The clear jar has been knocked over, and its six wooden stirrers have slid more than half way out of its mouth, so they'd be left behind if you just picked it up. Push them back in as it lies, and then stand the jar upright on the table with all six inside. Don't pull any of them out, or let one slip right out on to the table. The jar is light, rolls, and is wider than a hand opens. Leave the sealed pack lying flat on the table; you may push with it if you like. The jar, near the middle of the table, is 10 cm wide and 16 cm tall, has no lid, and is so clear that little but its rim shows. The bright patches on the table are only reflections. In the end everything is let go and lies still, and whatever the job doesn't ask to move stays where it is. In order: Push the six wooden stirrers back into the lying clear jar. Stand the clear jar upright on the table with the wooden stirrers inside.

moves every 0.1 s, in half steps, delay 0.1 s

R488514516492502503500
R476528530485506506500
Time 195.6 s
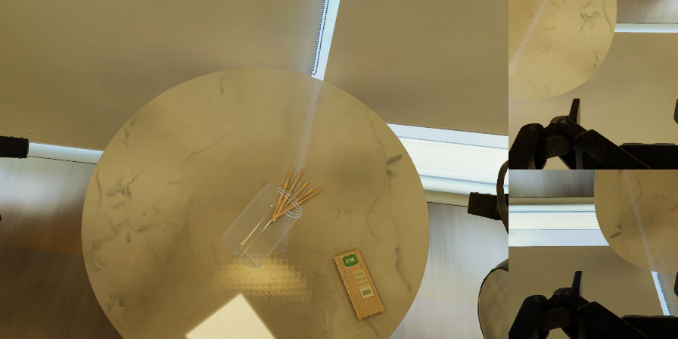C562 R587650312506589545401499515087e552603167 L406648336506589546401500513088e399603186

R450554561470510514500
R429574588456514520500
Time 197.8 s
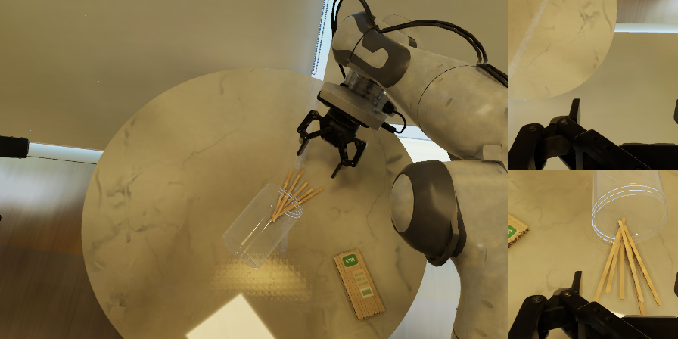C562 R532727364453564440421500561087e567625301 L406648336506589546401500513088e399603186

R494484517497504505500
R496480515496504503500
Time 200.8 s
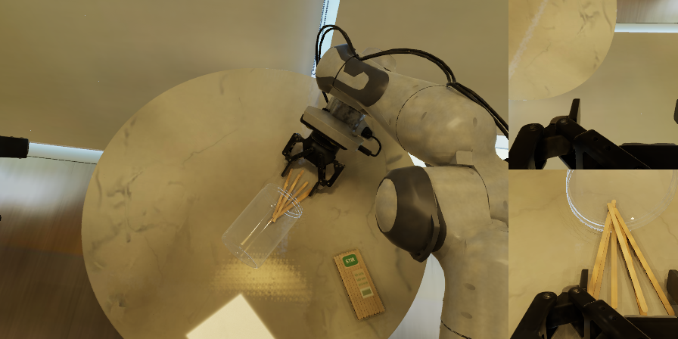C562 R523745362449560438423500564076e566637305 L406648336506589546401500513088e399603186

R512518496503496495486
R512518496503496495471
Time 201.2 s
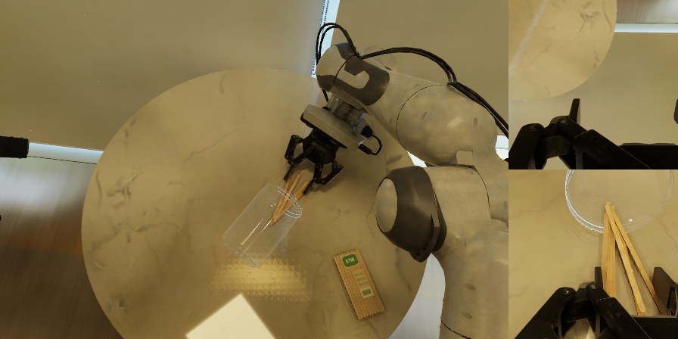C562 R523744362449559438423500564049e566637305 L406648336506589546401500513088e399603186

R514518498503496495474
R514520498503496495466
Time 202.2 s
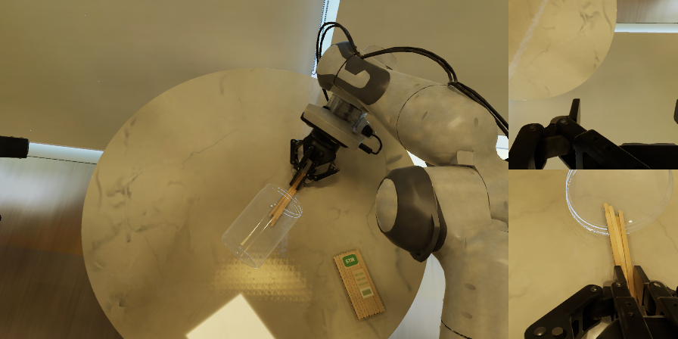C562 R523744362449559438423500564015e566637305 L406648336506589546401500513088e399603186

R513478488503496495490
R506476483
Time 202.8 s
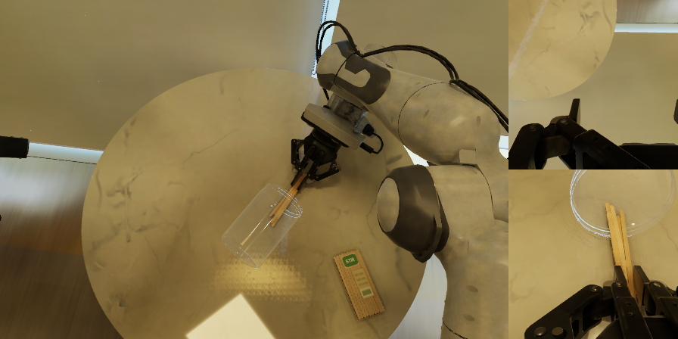C562 R524743361450560438423500563015e566635305 L406648336506589546401500513088e399603186

R500486484
R500486486
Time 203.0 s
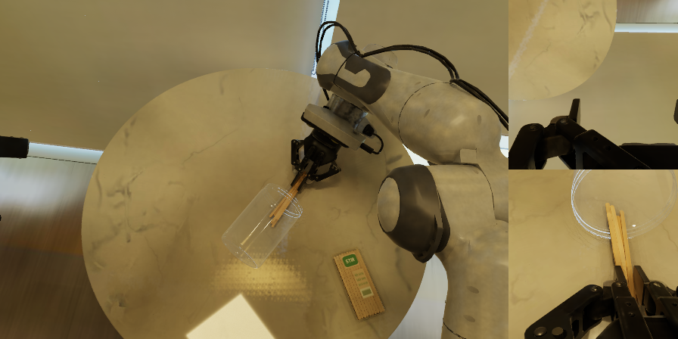C562 R524742361450560438423501563015e566634305 L406648336506589546401500513088e399603186

R500486486
R500486486
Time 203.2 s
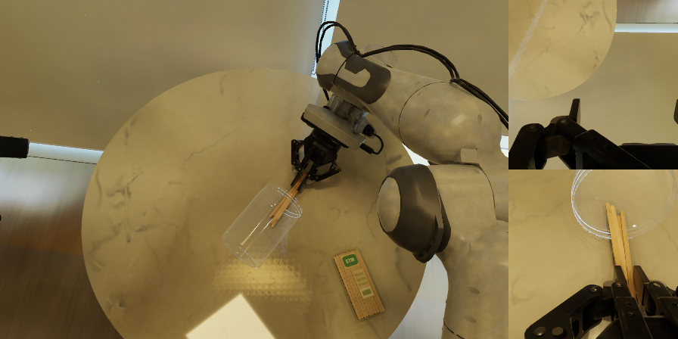C562 R524742361450560438423501563014e566634305 L406648336506589546401500513088e399603186

R500492486
R500498488
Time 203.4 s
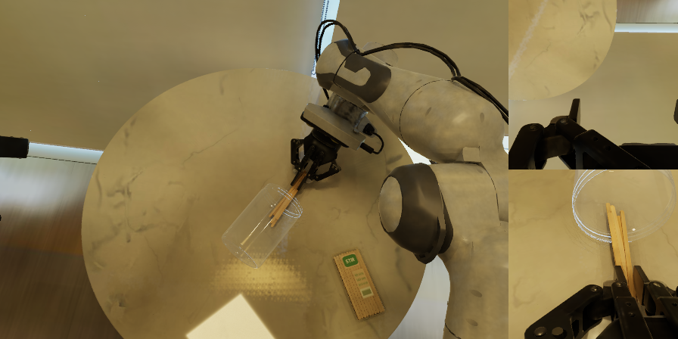C562 R524741360450561438422500563014e566632304 L406648336506589546401500513088e399603186

R503504492
R504506497
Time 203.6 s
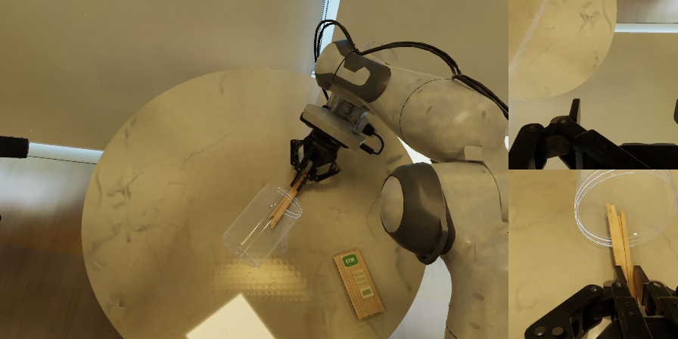C562 R523740360451561438422500563014e565630303 L406648336506589546401500513088e399603186

R502506502
R501504504
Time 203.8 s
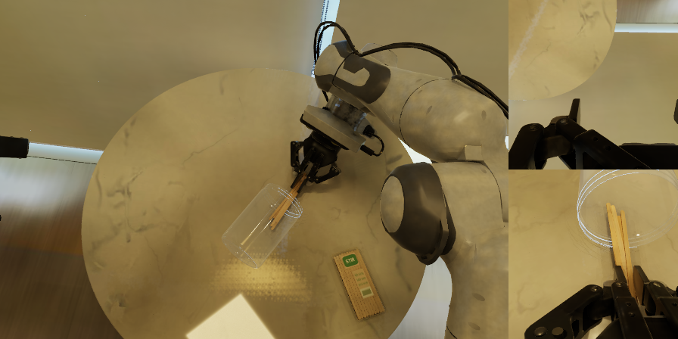C562 R524740359451561438422500562014e565630303 L406648336506589546401500513088e399603186

R499502504
R499502504
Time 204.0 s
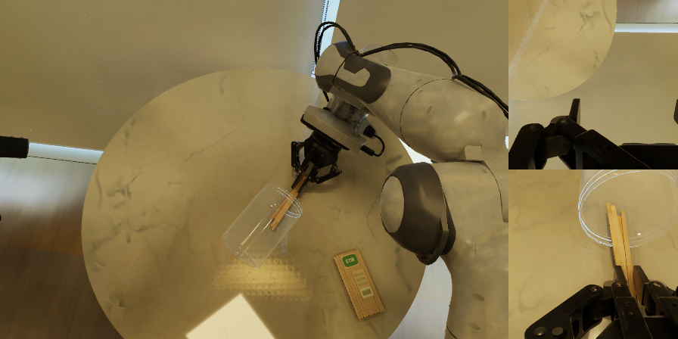C562 R524740359451561438422501562014e565630303 L406648336506589546401500513088e399603186

R499502504
R499502506
R499502506
R499502506
R499502506
R499502504
R499502504
hold
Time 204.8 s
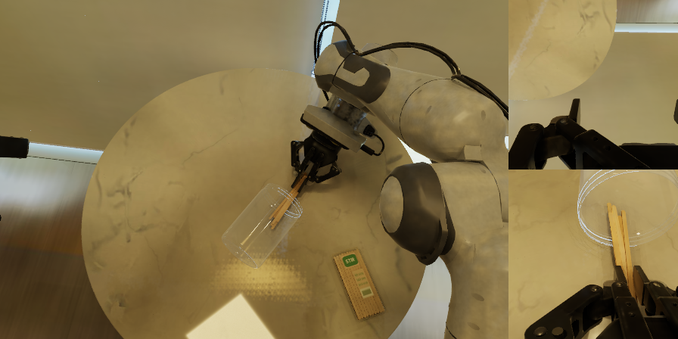C562 R524740359451562438422500562014e565630303 L406648336506589546401500513088e399603186

hold
hold
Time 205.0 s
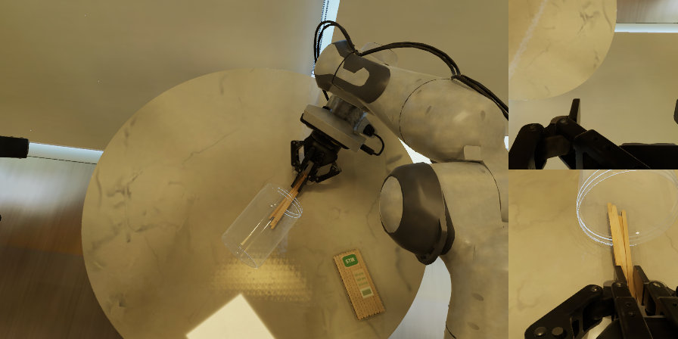C562 R524740359451562438422500562014e565630303 L406648336506589546401500513088e399603186

hold
hold
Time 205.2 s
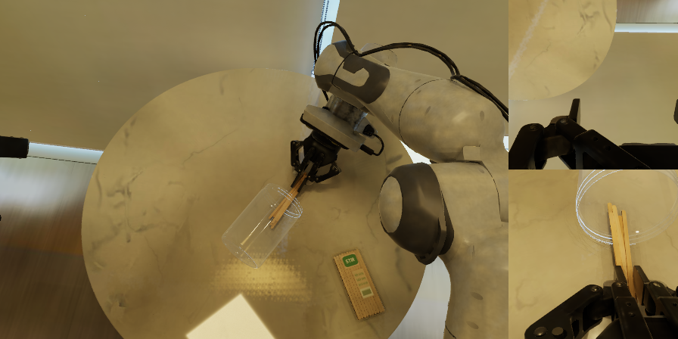C562 R524741359451562438422500562014e565630303 L406648336506589546401500513088e399603186

hold
R500496498
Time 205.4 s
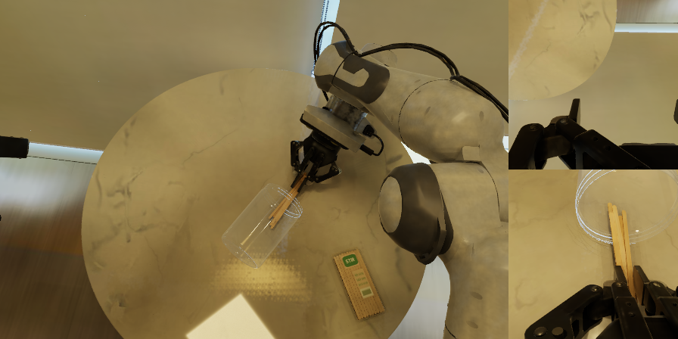C562 R524741359451562438422500562014e565631304 L406648336506589546401500513088e399603186

R500496498
R489496479
R479494465
R466494444500502500490
R456490431
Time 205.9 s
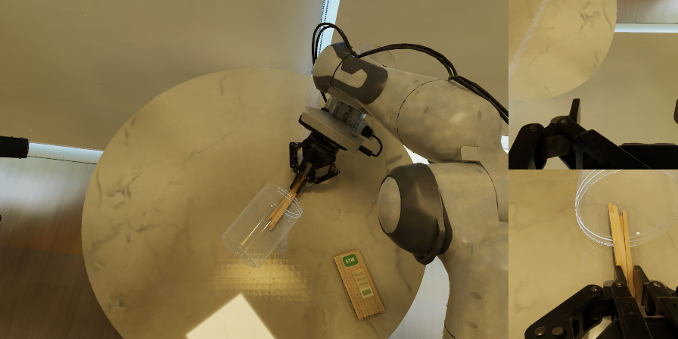C562 R523741359451561438422501562014e565631304 L406648336506589546401500513088e399603186

R451488426
R451484424
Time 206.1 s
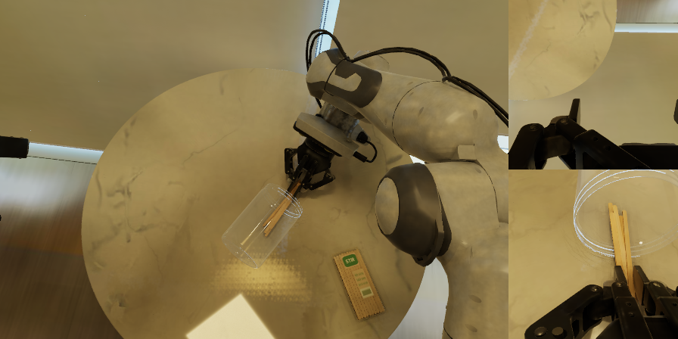C562 R520742354452561437421502562014e563628303 L406648336506589546401500513088e399603186

R458486429
R465488436504504501490
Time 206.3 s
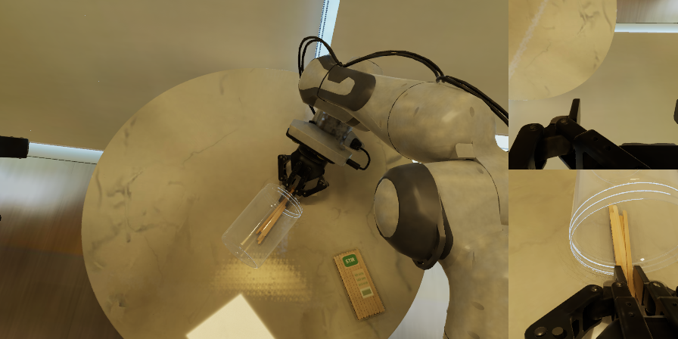C562 R516742350452560437421502562014e562625301 L406648336506589546401500513088e399603186

R477488453504504501490
R487488467504504501490
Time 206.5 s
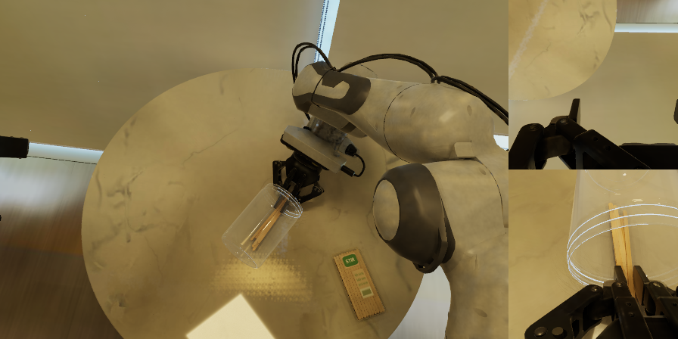C562 R514742347452561437421502562014e561623300 L406648336506589546401500513088e399603186

R495488478505504503514
R498488484505504503509
